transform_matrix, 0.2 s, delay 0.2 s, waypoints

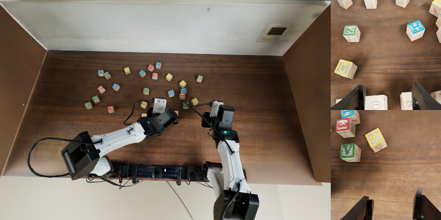R 285 -245 119, 63 15 -76, 3 -98 -17, 43. L 302 7 134, 76 3 -65, -3 -100 -8, 44. Camera -9 -43 933, 36 2 -93, 4 -100 0
right matrix: 0.774 0.026 0.632 0.285 -0.091 -0.984 0.152 -0.245 0.626 -0.175 -0.760 0.119; gripper: 0.043
left matrix: 0.653 -0.026 0.757 0.302 -0.079 -0.996 0.034 0.007 0.753 -0.082 -0.653 0.134; gripper: 0.044

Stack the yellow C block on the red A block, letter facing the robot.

right matrix: 0.771 0.024 0.637 0.284 -0.091 -0.985 0.147 -0.245 0.631 -0.172 -0.757 0.119; gripper: 0.044
left matrix: 0.858 -0.171 0.485 0.325 -0.171 -0.984 -0.045 0.033 0.485 -0.044 -0.873 0.129; gripper: 0.050
